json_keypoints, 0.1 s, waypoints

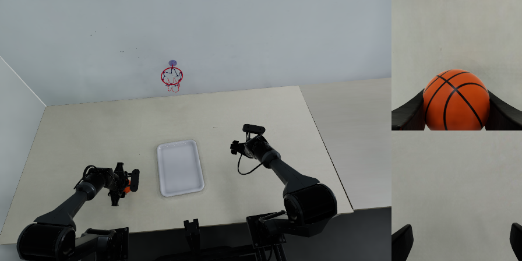R 296 -275 122, 38 -12 -92, -29 -96 0, 99. L 206 254 68, 19 -4 -98, -98 9 -19, 50. Camera -124 -31 976, 54 -3 -84, -8 -100 -2
{"right": {"points": [250.0, -260.4, 231.8, 313.2, -217.7, 121.8, 278.6, -331.5, 122.0]}, "left": {"points": [184.0, 259.3, 185.6, 172.1, 257.4, 61.2, 240.6, 251.0, 74.5]}}

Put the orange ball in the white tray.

{"right": {"points": [249.6, -259.3, 231.0, 313.1, -216.7, 120.8, 279.0, -331.5, 121.8]}, "left": {"points": [239.8, 148.9, 206.1, 225.7, 143.7, 82.7, 289.5, 136.0, 92.9]}}
